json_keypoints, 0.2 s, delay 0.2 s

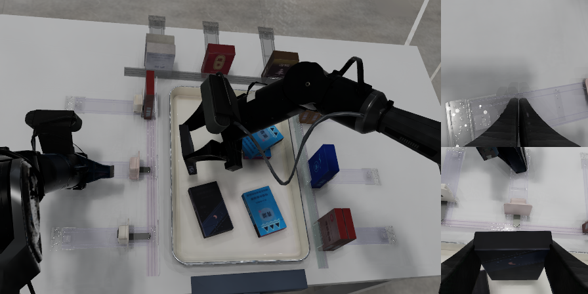R 305 94 133, -1 65 -76, 100 7 4, 50. L 309 266 17, 45 -31 -84, -16 -95 27, 0. Camera -8 199 719, 45 -23 -87, -9 -97 21
{"right": {"points": [306.2, 15.1, 223.4, 270.0, 91.3, 131.3, 339.3, 96.0, 134.2]}, "left": {"points": [255.3, 303.6, 117.5, 307.7, 256.4, 19.9, 310.8, 275.4, 14.4]}}

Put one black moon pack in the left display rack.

{"right": {"points": [306.9, 11.3, 227.1, 273.6, 94.5, 141.1, 337.9, 94.9, 140.6]}, "left": {"points": [249.5, 303.2, 111.7, 298.9, 257.3, 11.9, 302.1, 276.3, 6.7]}}
